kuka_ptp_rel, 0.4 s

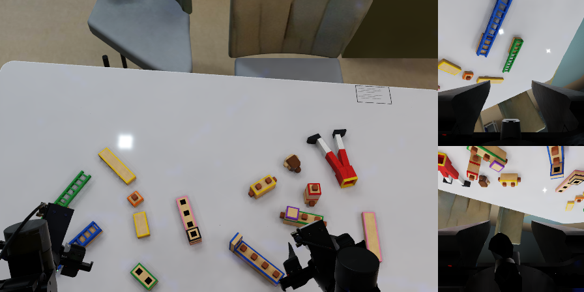R joints 6 46 4 9 -7 -18, 251 -198 217, 78 21 -59, -35 93 -13, 60. L joints 9 69 18 1 -5 29, 267 311 208, 58 23 -78, 18 90 40, 59. Camera 6 -11 1023, 50 -2 -86, -4 -100 1

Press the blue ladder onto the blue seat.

R: PTP_REL {A1 2.57, A2 30.40, A3 4.78, A4 10.45, A5 -3.20, A6 -8.85}
R: GRIP(59.2)
L: PTP_REL {A1 2.82, A2 27.03, A3 16.51, A4 -10.66, A5 -2.37, A6 13.95}
L: GRIP(58.5)
